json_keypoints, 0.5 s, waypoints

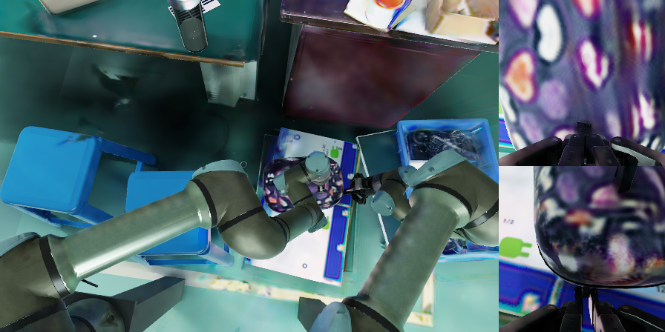R 510 -391 188, -7 40 -91, 99 16 -1, 10. L 529 -265 237, 4 -26 -97, 99 15 0, 1. Camera 230 1 1530, 24 3 -97, 14 -99 1
{"right": {"points": [518.8, -439.4, 297.4, 495.4, -393.4, 188.0, 524.7, -388.5, 187.8]}, "left": {"points": [524.0, -234.1, 353.3, 539.2, -263.2, 237.4, 518.6, -266.4, 237.3]}}

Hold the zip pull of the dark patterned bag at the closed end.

{"right": {"points": [518.9, -439.4, 297.3, 500.2, -392.6, 187.9, 520.0, -389.4, 187.7]}, "left": {"points": [523.8, -234.0, 349.4, 538.3, -262.9, 233.4, 518.5, -265.9, 233.4]}}
